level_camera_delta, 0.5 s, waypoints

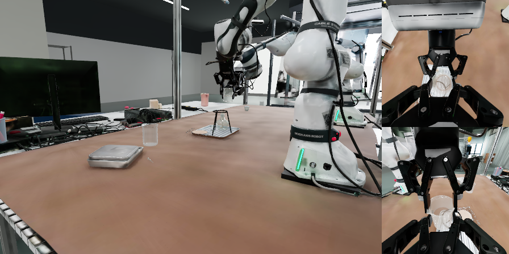R 204 105 1272, -37 47 -80, -90 1 43, 53. L 206 65 1277, 18 90 39, 91 1 -42, 54. Camera 310, 0 21 98, 100 0 0

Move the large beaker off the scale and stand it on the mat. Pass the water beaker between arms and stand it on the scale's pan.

R500500500500500500535 L501500499499501500460
